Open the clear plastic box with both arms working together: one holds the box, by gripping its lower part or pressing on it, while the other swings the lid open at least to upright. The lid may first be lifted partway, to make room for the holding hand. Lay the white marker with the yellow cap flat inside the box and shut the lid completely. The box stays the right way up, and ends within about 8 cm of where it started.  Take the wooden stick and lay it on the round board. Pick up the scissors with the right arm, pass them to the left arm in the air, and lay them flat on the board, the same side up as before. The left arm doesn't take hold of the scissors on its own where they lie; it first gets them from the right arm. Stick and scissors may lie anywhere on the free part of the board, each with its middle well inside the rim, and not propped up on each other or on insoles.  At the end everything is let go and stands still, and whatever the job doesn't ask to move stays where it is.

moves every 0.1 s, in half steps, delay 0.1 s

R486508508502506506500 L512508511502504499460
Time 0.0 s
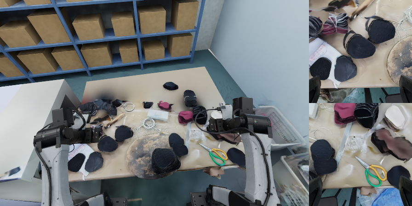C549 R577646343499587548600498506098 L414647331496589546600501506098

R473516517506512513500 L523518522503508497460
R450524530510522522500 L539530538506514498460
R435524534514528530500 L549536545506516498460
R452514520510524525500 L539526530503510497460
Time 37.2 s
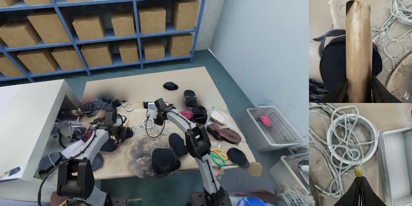C549 R495708393466589530525478594004 L441697362510588546598498482028

R512472598528494493497 L525518442497460503490
R511472571522494495497 L514512463498466501490
R510486564519494492497 L513514459500462503490
R505496567519494492497 L520518445498456504490
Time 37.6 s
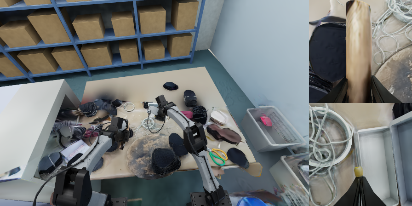C549 R497708404468587537523469592004 L446697354504588547600498496028

R505498567519496492497 L525518442497458503490
R506512549515498490497 L524514440498454501490
R505514535512500490497 L521516437500448503490
R497504528512500493497 L518518442498452504490
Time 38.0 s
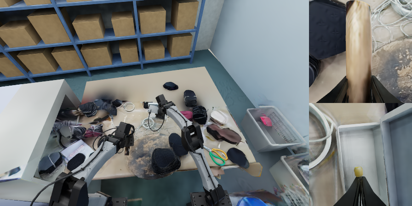C549 R499715409472588539521466592004 L454698345498589545599497510028

R493504529513500494497 L518516442501450504490
R490504529513500494497 L518516439501446504490
R490502526513500494497 L516514443504450505490
R490490523513498497497 L516512446505448503490
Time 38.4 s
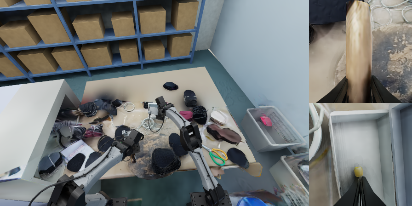C549 R500719412476588541522463590004 L461699332488590541595498531028

R491486518512498498497 L519512444507446505490
R490486513509496498497 L521512452507450505490
R489488509507496499497 L526526462510452502490
R489488509506496498497 L529536469510454502490
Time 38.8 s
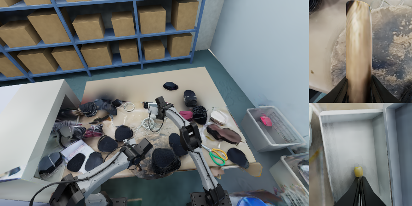C549 R500719412476587543522462590004 L465701323481591538589499546028

R489488509506496498497 L524536476508462504490
R489486509506498501497 L511544488508470507490
R490486503 L506548501508478507490
R490488500 L500552503505486509490
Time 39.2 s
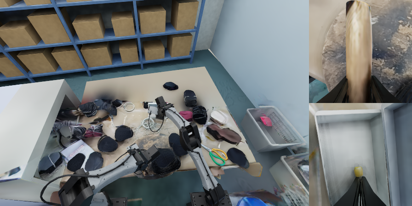C549 R499719413476587544521460589004 L471706319478591536581496559028

R491488502 L492544499504492512490
R493490501 L485544497501496514490
R496492501 L486542498503496513490
L484544500501498514490
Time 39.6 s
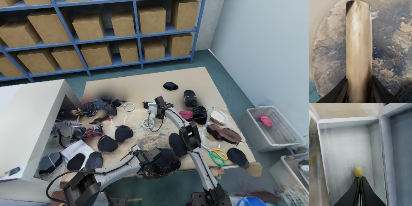C549 R498718414476586545520460589004 L472710319478590537579494561028

L483542498501498514490
L485540497501500514490
L485538497501500514490
L485540497501500514490
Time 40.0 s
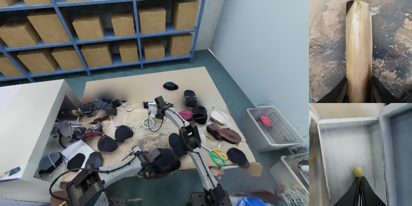C549 R498718414476586545520460589004 L472713319478590537579495561028

L483534498501498514490
L480528498501498514490
L482524499501498514490
L482522499501500514490
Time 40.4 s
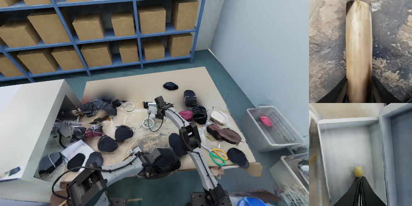C549 R498718414476586545520460589004 L472715319478590536579495561028

L482522499501500514490
L482522499501500514490
L483518498502500512490
L492508499502500506490
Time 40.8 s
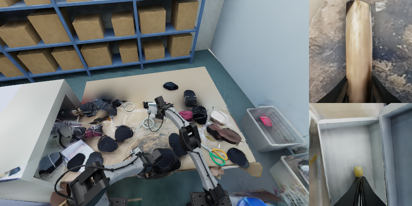C549 R498718414476586545520460589004 L470717319473589537579498561028

L494504499
hold
hold
hold
R501498502500500500514 L500502500500500500517
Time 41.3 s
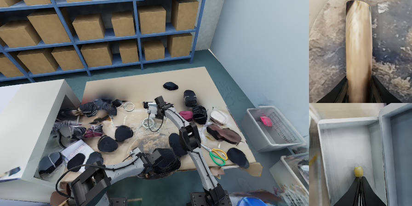C549 R498718414476586545520460589004 L470717319473589537579499561028

R500498500500500500510 L500500500500500500517
R505474496500500500506 L500500500500500500515
R505452491
R511426488502498512500 L501472502
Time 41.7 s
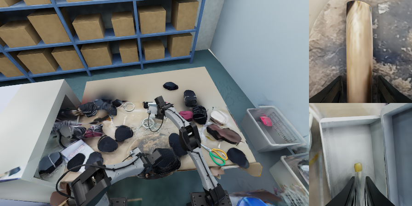C549 R499718412477588542520462590014 L470717319472588538579499561044

R515398493504496525500 L500446500
R519400492504494533500 L507418512502502496500
R522420492502492537500 L522394531508504488500
R528456490495494535500 L527392537510506487500
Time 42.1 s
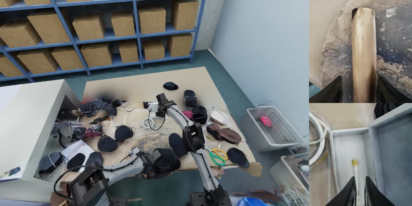C549 R500703411463582545523461589014 L469708319470588536580503560044

R527476483491492533500 L522416559510514490500
R521474481491490533500 L518438580509520492500
R515464480494490533500 L512452588507524497500
R516452485496492537500 L516462593506528498500
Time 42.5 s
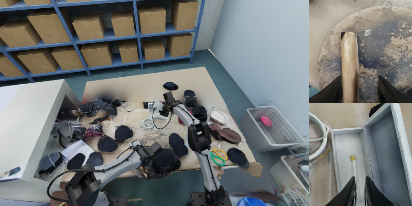C549 R503702410451577541525468591014 L471701329475588542583497555044

R517450483496492537500 L515474596504532502500
R521454481493492536500 L514482594503532503500
R521456481493492536500 L516482593503534503500
R521456481494492538500 L518482593503536500500
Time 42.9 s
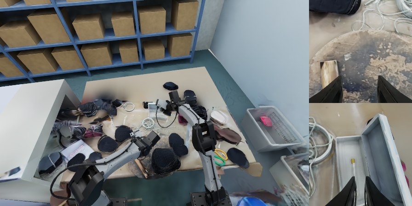C549 R505697409440570538526472592014 L471701342478586546589498546044

R519456479494492538500 L520480592503536500500
R515466480494494528500 L520482592501536502500
R509474482494494518500 L521482593503536500500
R504482486496496511500 L521480593502534499500
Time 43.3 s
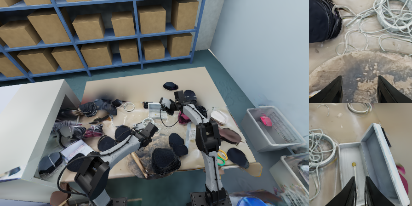C549 R507693408430562536527477593014 L473701358484585551595499532044

R506484488496498508500 L520480595503534497500
R508486491498500507500 L522478598505536496500
R508486491498500507500 L521480593504536499500
R509488492 L521480593504536499500
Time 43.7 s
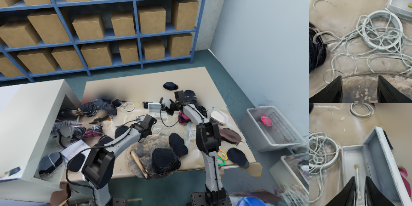C549 R507692407428561534527479594014 L474701372490584554598500519044

R509490498 L522478598506536498500
R506496501 L522476598505534496500
L522476598506534495500
L522476595507536497500
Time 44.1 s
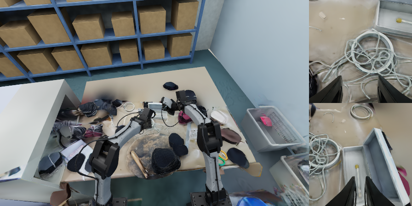C549 R508691407427560534527479594014 L476701387496583556600500506044

L520478589506534498500
L517478566505528496500
L515478554505524496500
L513478548503522495500
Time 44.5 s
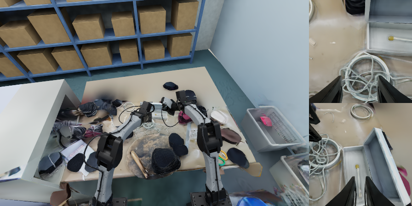C549 R508691407427560534527479594014 L478701397502582558600501495044

L512478550503520495500
L509480544503518495500
L509480537503516495500
L508480532503516495500
